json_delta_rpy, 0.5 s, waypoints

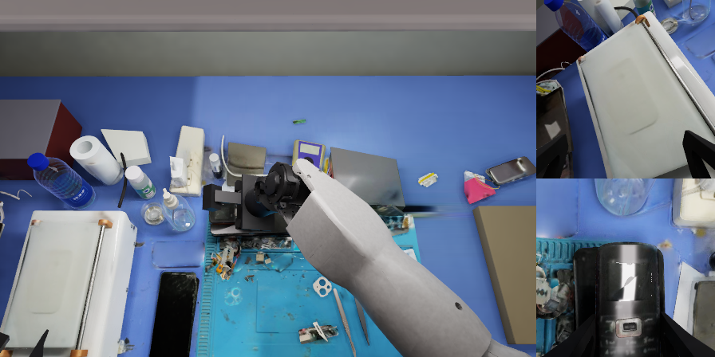R 607 82 47, 10 46 -88, 99 3 12, 48. L 379 391 187, 77 1 -64, -33 -84 -42, 89. Camera 357 22 743, 42 0 -91, 1 -100 0

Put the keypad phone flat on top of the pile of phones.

{"right": {"position": {"x": 2.1, "y": -2.2, "z": 10.4}, "rotation": {"roll": -0.1, "pitch": -0.3, "yaw": -0.9}, "grip": 0.67}, "left": {"position": {"x": 0.0, "y": 0.1, "z": 0.1}, "rotation": {"roll": 0.0, "pitch": 0.0, "yaw": 0.1}}}
